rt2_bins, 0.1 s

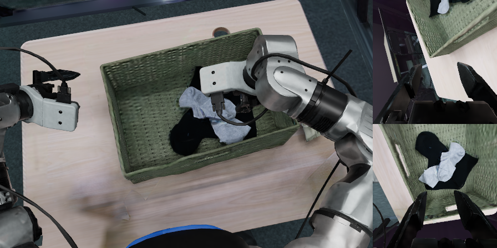R 313 -151 175, 9 13 -99, 99 -13 7, 44. L 389 158 182, 44 -59 -68, -64 33 -69, 60. Camera 83 -2 734, 33 -7 -94, -20 -98 0

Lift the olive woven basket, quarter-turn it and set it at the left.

0 123 134 126 124 131 133 117 130 125 127 139 127 120 86
